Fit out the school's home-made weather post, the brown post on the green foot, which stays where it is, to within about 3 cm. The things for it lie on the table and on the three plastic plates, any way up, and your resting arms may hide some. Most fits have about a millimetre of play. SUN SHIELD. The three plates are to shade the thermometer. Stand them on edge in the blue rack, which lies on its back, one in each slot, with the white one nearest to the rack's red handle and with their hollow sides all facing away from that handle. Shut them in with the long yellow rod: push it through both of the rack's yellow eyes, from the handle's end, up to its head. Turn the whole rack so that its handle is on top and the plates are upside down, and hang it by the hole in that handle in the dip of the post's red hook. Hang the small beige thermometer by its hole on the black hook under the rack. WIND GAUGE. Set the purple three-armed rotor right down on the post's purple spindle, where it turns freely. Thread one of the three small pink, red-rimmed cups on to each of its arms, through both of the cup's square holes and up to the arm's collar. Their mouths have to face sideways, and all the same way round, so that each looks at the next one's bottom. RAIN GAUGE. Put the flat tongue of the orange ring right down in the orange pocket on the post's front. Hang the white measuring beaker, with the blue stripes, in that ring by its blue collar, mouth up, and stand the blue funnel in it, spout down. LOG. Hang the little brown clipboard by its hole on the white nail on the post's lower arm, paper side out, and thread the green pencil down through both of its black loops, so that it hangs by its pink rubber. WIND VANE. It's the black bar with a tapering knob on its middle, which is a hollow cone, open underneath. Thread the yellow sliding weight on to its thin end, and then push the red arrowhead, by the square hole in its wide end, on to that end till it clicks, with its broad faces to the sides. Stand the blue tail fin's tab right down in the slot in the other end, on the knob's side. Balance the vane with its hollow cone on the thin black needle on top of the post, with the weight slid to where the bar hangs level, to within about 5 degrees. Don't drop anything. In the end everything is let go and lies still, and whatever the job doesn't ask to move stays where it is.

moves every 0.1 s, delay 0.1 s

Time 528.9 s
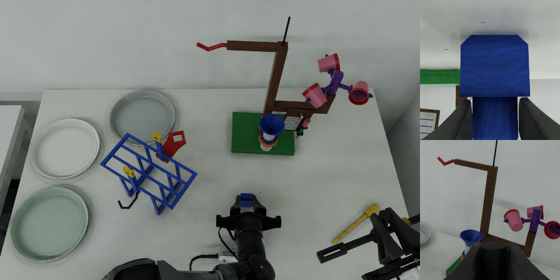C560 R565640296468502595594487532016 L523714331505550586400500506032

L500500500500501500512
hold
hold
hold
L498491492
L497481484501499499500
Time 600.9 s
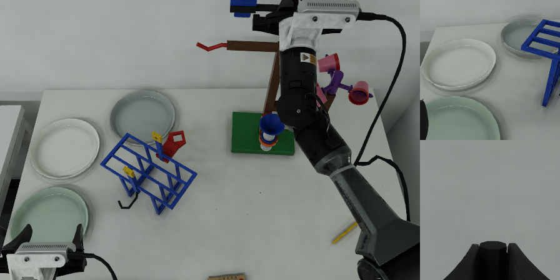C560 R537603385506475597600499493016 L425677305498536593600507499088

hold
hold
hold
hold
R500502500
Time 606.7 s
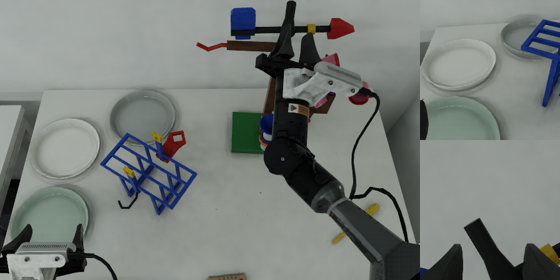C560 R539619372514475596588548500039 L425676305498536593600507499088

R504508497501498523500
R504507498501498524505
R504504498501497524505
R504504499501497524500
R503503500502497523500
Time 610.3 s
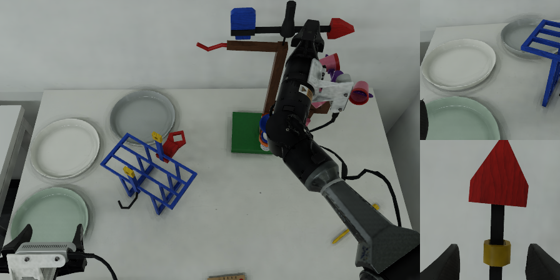C560 R548627381531496595509600501043 L425676305498536593600507499088

R502501505
R502500505
R502500507
R501500508
R500500505499499502481
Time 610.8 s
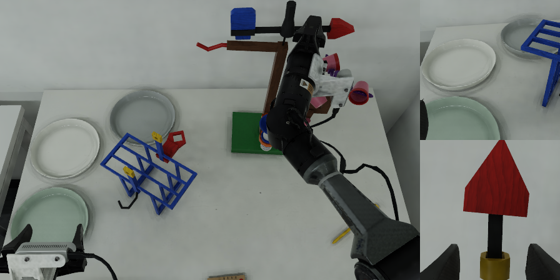C560 R550627383533496594509600501043 L425676305498536593600507499088

R499500502499499502481
R499500500500499502489
hold
hold
hold
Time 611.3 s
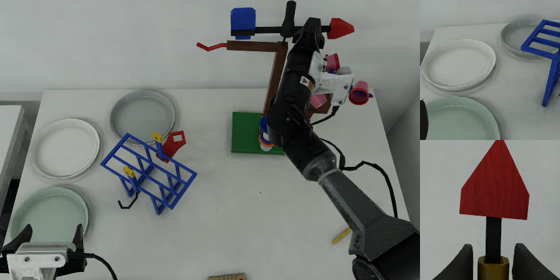C560 R550627385533497594509600500025 L425676305498536593600507499088

hold
hold
hold
hold
hold
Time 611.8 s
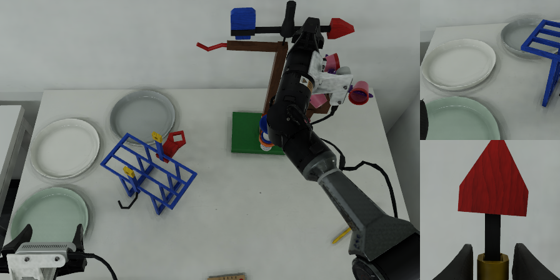C560 R549627385532497595508600500025 L425676305498536593600507499088

hold
R501499499499499501487
R501499498499499501487
R501498498500499500493
R501499499500500500493
R500499500500500500493
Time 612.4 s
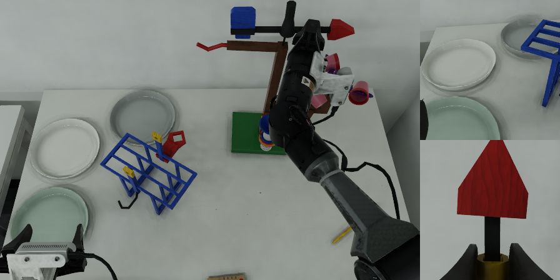C560 R550627384531498595506600500019 L425676305498536593600507499088

hold
hold
R501500500500500501490
R502501500501500504490
R502501500501500505504
R502501500501500505500
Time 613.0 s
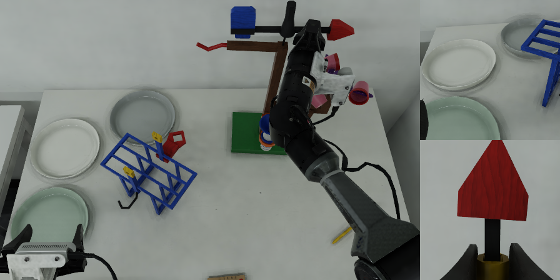C560 R550627384531498595505600500019 L425676305498536593600507499088

R501501500500500503500
R501501500500500502490
R501501500500500501504
hold
hold
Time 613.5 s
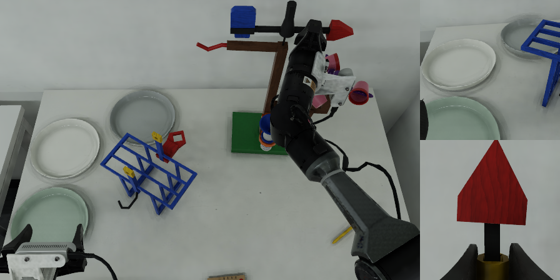C560 R550627384532499595503600501019 L425676305498536593600507499088

hold
R500501500500500501490
R500501500500500500527
R500500500500500499527
R500500500500500499518
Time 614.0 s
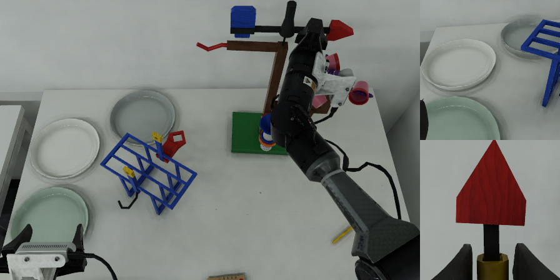C560 R551628384532499595502600501034 L425676305498536593600507499088

hold
hold
hold
hold
hold
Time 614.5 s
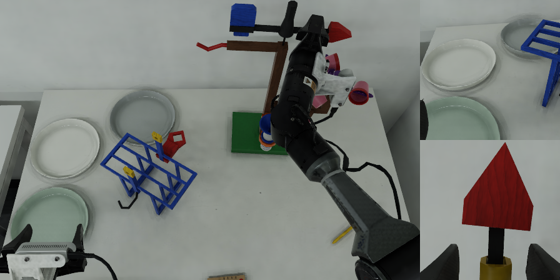C560 R551628384532499595502600501044 L425676305498536593600507499088

R497499500499498503500
R495499499497496506500
R497499498497496508500
R500499497497497509500
R501498498499499506480
R500498500500499504480
R499498501500499502489
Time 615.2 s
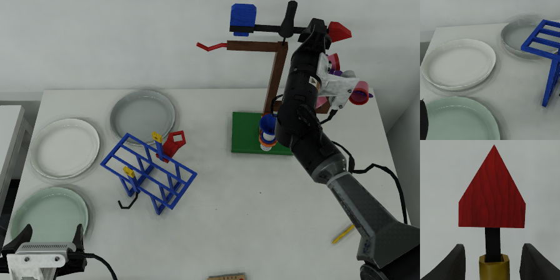C560 R551628383529504596495600497030 L425676305498536593600507499088

R499498501
R498498501
R498498501
hold
hold
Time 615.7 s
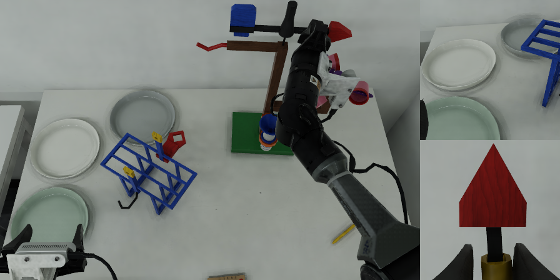C560 R550627383529504596493600498025 L425676305498536593600507499088

hold
hold
hold
R500501500500500500487
R500502500500500500487
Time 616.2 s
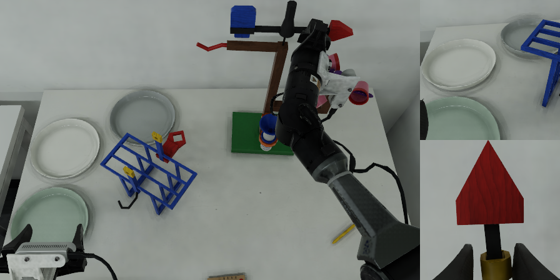C560 R550627383528504596493600498022 L425676305498536593600507499088

R500502501500500500492
R500502500500500500493
R500502500500500500493
R500502500
R500502500
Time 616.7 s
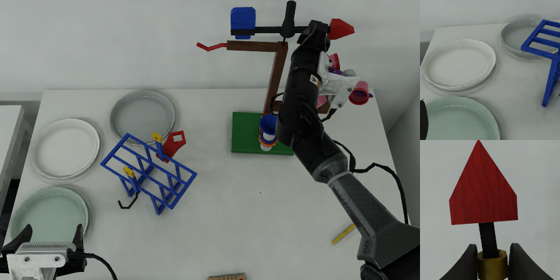C560 R550627383528504596492600498019 L425676305498536593600507499088

hold
hold
hold
hold
hold
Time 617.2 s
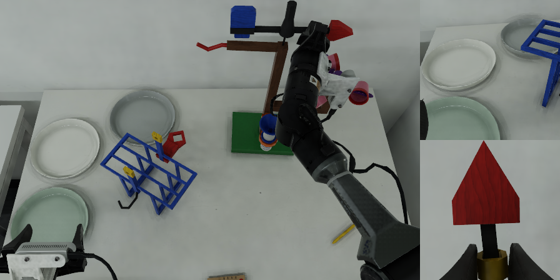C560 R550628384528504596493600498019 L425676305498536593600507499088

R497502501499500498490
R495503501499500497490
R493504501499500495490
R493505501499501496490
R494503501499501496490
R496501501499501496490
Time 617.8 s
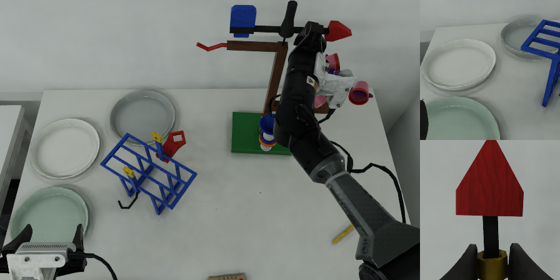C560 R549628384528504596495600497019 L425676305498536593600507499088

R498499501500501496490
R498499501500501496490
R499496500
R500494499501500499490
R500495499
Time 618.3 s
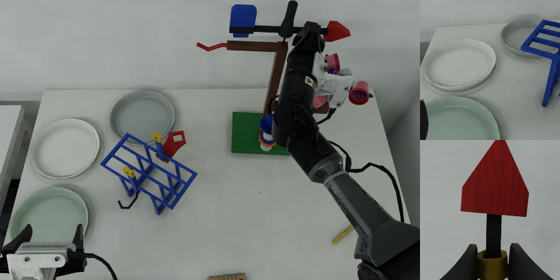C560 R549628384528504596499600496019 L425676305498536593600507499088

R500496499
R501496499
R501496499
R501496499
R501496499
R501496499
R501496499
R500497499
hold
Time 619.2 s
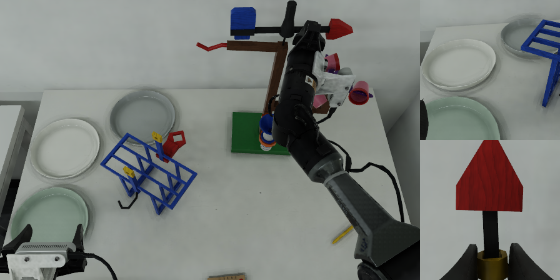C560 R549628384528503596499600497019 L425676305498536593600507499088

hold
hold
hold
R500500500500500500527
R500501500500500500527
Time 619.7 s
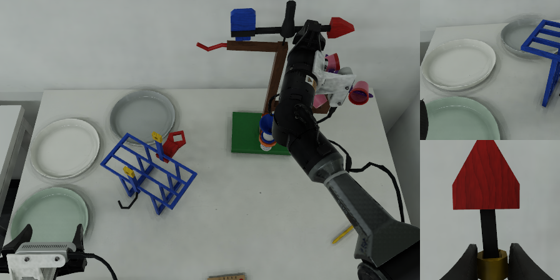C560 R549627384528503596499600497022 L425676305498536593600507499088

R500501500500500500519
hold
hold
hold
R501501501500501496500
R501500501500502492500
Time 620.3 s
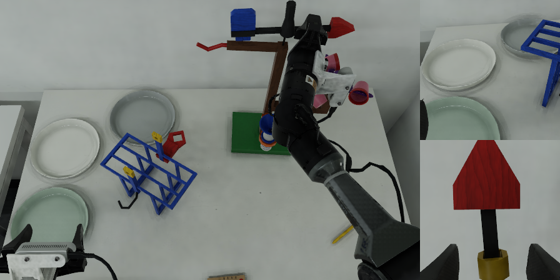C560 R549627384528503596499600497044 L425676305498536593600507499088

R502500501500503491500
R502503502499504491500
R501505502499503494480
R500506503499502496480
R500506503499501497488
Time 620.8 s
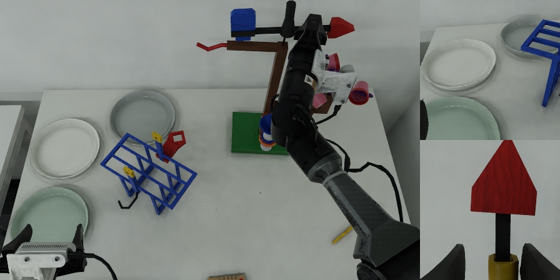C560 R549625384530499595507600498031 L425676305498536593600507499088

R500506503
R500506503
R500506502
R501504501
R501502501
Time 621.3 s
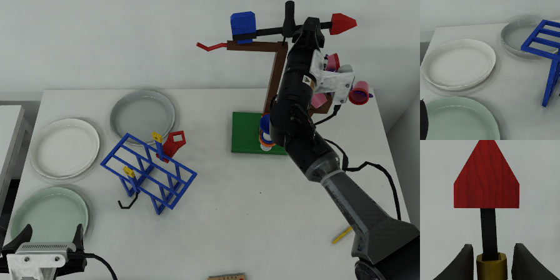C560 R549627384531499595509600498024 L425676305498536593600507499088

hold
hold
hold
hold
R501500500500501501487
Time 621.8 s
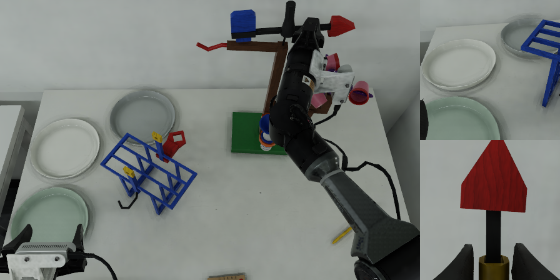C560 R549627384531499595510599498024 L425676305498536593600507499088

R500500500500501501487
R500500500500500501493
R500500500500500501493
R499499500500500501493
hold
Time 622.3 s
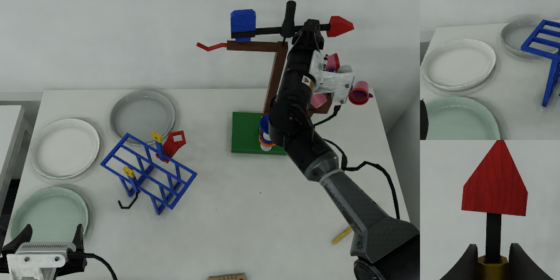C560 R550627384531500595510599497019 L425676305498536593600507499088

R502499499500500503490
R505499498500500504490
R508499498500499506504
R507499498500499506500
R506499498501499506490
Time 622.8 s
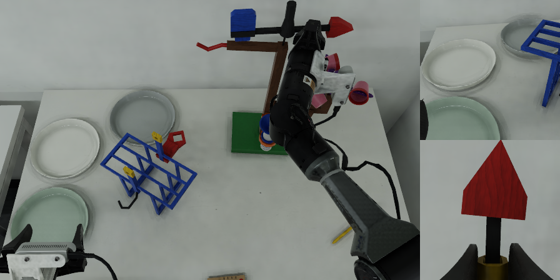C560 R551627384532501595507600497019 L425676305498536593600507499088

R503500498501499505490
R502501499500499505504
R500500500500499502500
R499500501500499501490
hold
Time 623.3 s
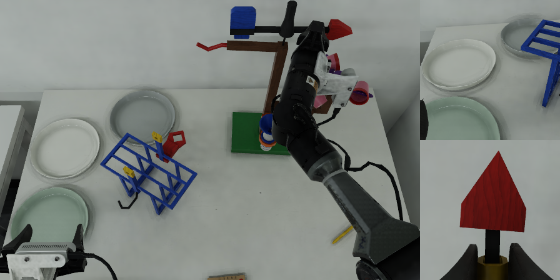C560 R552628384533502594503600497019 L425676305498536593600507499088

R499499500501499500504
hold
R499499500500499501490
hold
R498499501500499500504
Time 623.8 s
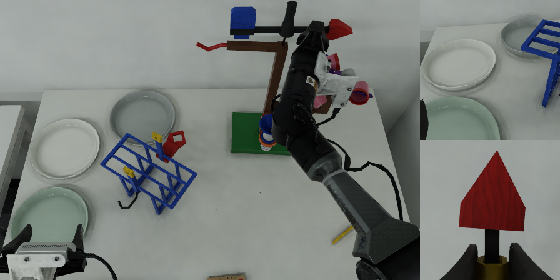C560 R552628384533502594502600498019 L425676305498536593600507499088

hold
R499499500500500500527
R499500499500500500526
R499500499500500500517
hold
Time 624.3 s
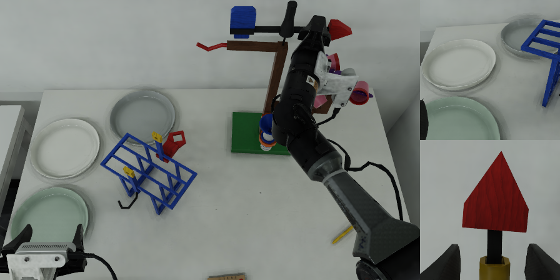C560 R552628384533502594502600498043 L425676305498536593600507499088

hold
hold
hold
hold
hold
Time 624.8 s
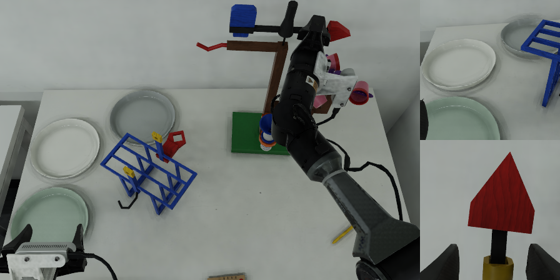C560 R551628384532502595502600498044 L425676305498536593600507499088

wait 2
R499500502501496504500
R498500503503491508500
R501500502503491510500
R505500501503492510500
R506498500502496507480
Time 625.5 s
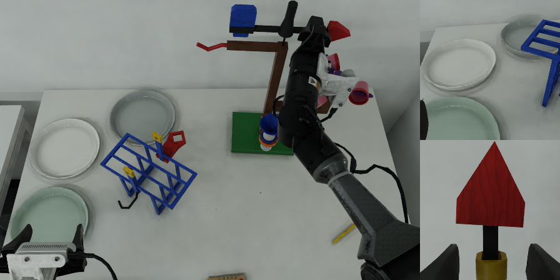C560 R550629385525502597494600499044 L425676305498536593600507499088

R505498500501498504480
R504497499501500501488
R504498499
R505498499
R505498499
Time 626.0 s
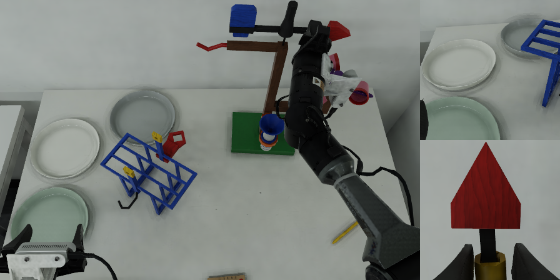C560 R550629385522502598490600500024 L425676305498536593600507499088

R504497499
R502498500
hold
hold
hold
R501500500500500500487
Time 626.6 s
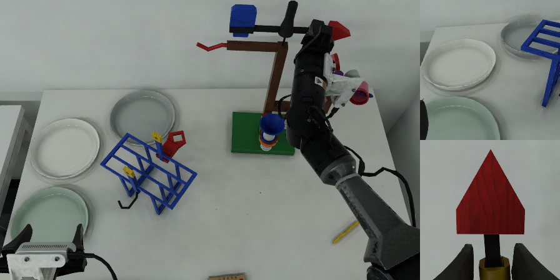C560 R551628384522502597490599501024 L425676305498536593600507499088

R501500500500500500487
R500500500500500500493
R500500500500500500493
R500500500500500500493
hold
R497500501500500499490
R494501502500500497490
R492501502500500496504
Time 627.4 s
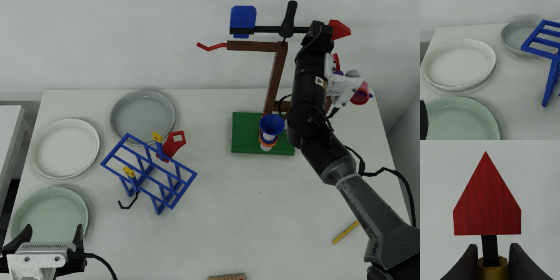C560 R551628384522502597490599501019 L425676305498536593600507499088

R492499502500500495500
R494499501500501494490
R496499501500501494490
R497499501500501494504
R498499500500501496500
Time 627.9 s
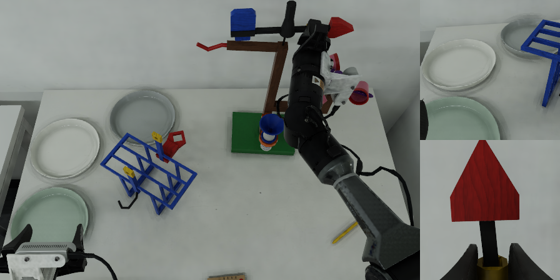C560 R550627385522500598496600501019 L425676305498536593600507499088

R499499499
hold
R499500500501500499490
R498499500
R499500500500501500504
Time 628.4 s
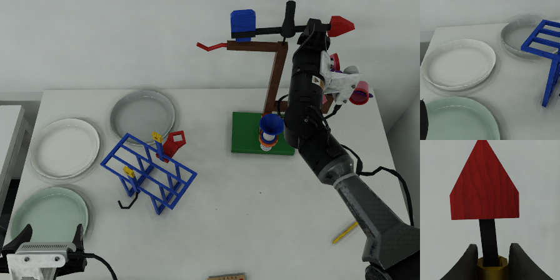C560 R550627385522500598498600501019 L425676305498536593600507499088

hold
hold
hold
hold
hold
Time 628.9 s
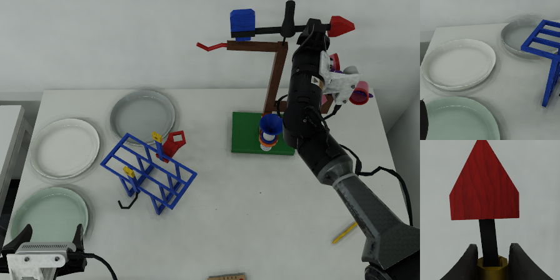C560 R550627384522499597499600501019 L425676305498536593600507499088

R501500500500499500527
R502498500500499500527
R502499500500499500517
R502499500
R502499500
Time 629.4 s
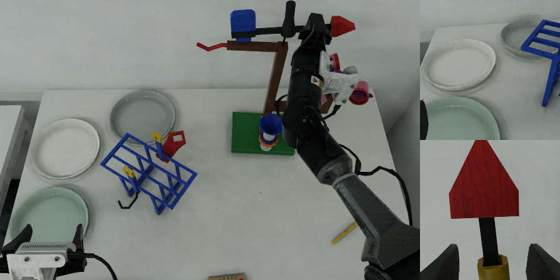C560 R550627384522500597499600501044 L425676305498536593600507499088

R502499500
R502499500
hold
hold
hold
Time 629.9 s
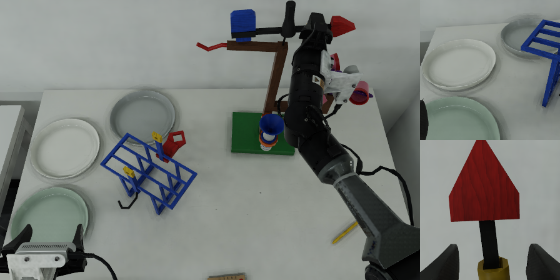C560 R550627385522500598498600501044 L425676305498536593600507499088

hold
hold
hold
hold
hold
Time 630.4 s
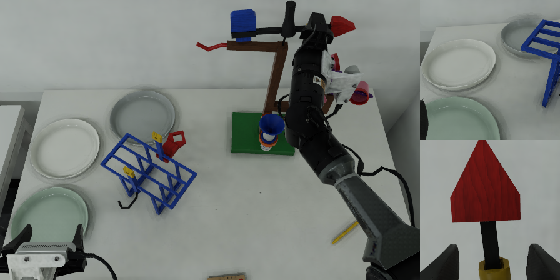C560 R550627385522500598498600501044 L425676305498536593600507499088

hold
R497501492
R495502485
R493502483
R494501484
R496501485
R499501487
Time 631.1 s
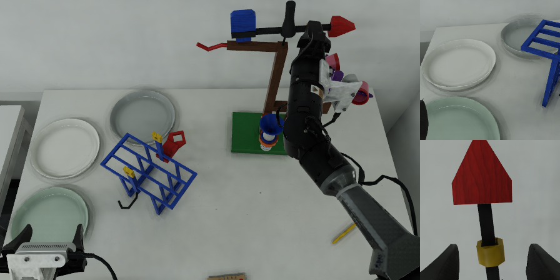C560 R548627379520500598498600500044 L425676305498536593600507499088

R499501489
R499500491
R499500491
R499499491
R499500492
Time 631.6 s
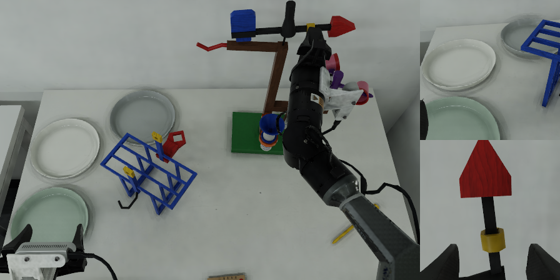C560 R547626375520499598498600501044 L425676305498536593600507499088

R499501495
R500503498
R500504500
R500505500
R500505500
R500505500
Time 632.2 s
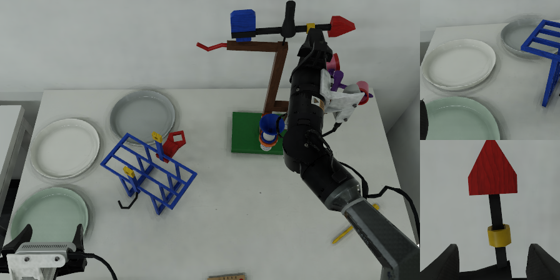C560 R547625374520499598498600502044 L425676305498536593600507499088

R500504500
R500503501
R499503501
R499503502
R499503502
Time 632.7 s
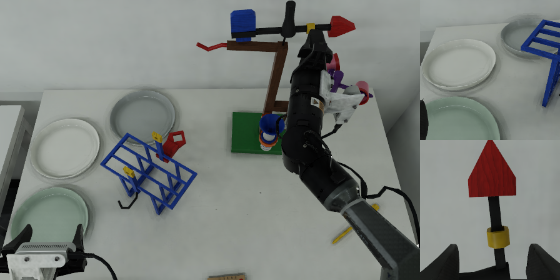C560 R547626373522499598499600502044 L425676305498536593600507499088

R499502502
hold
hold
hold
hold
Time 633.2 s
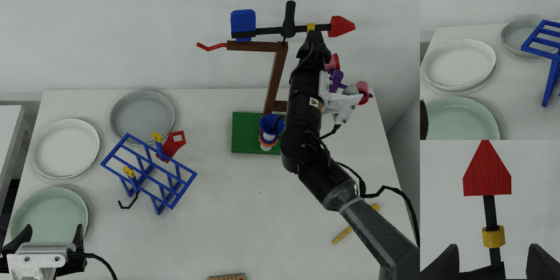C560 R547627373522499598499600501044 L425676305498536593600507499088

hold
R503501509499503497500
R506504516499506495500
R507504515499506495500
R508503515499507494500
R507499514500506493500
R506497510500505494500
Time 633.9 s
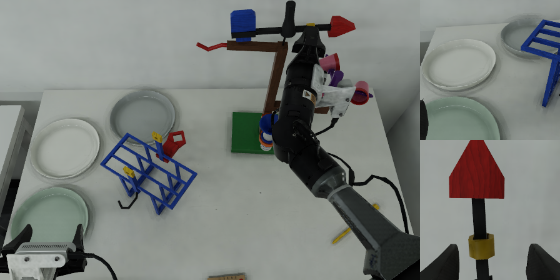C560 R548629379527500596505600498044 L425676305498536593600507499088

R505496508500503496500
R504495507501502497500
R504494508
R504495506
R505492506
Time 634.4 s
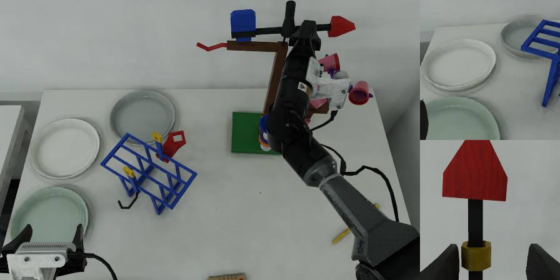C560 R548630383530500595510599497044 L425676305498536593600507499088

R507489505502500500500
R506489504502500500480
R504491501502499500480
R501493500501499500488
R501495500
